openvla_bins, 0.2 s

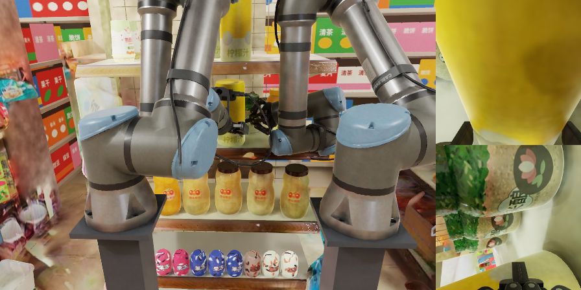R 98 -83 1079, -78 17 60, 25 97 5, 1. L 37 -41 1043, 26 21 94, 96 9 -28, 87. Camera 380, -2 -93 -36

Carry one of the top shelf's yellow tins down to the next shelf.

128 129 128 128 128 128 0 127 129 129 128 128 128 137
